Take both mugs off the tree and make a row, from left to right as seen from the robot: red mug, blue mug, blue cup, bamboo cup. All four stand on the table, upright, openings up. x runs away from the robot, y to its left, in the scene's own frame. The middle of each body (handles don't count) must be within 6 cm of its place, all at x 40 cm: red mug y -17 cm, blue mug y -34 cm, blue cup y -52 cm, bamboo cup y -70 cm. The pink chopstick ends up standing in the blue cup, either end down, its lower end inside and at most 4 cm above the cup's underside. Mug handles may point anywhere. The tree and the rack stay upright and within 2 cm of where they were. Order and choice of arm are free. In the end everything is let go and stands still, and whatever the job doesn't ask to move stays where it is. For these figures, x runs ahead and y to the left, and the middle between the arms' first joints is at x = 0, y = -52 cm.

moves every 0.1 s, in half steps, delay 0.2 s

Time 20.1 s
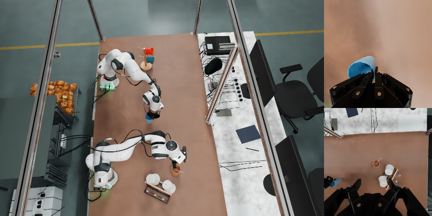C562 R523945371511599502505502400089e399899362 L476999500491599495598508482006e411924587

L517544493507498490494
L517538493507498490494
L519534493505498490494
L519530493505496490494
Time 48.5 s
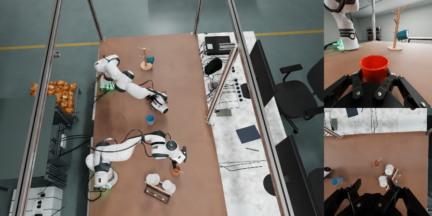C562 R523945371511599502505501400089e399899362 L459999592447525581584501555072e411965558

L512506501
L510506501
L508506503
L508504503
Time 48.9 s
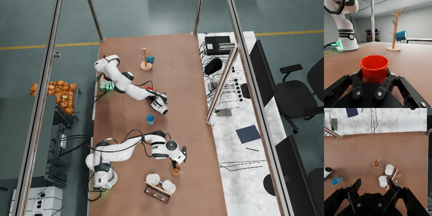C562 R523945371511599502505501400089e399899362 L459999592448522583585500553072e410967557

L508504503
L508504503
L508504503
L508504503
L506504502
L506504502
L504504502
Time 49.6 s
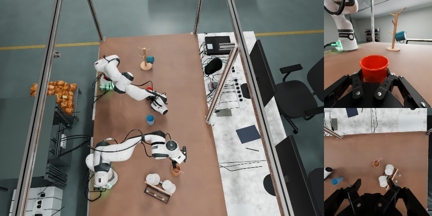C562 R523945371511599502505501400089e399899362 L460999592449523583585500553072e410967557

L504504502
L504504502
L504504502
L504504502
L502504502
L502504500
L502504500
L502504500
L502504500
L502504500498498500518
L502504500498498500518
L500504500498498500518
L498502500500500500515
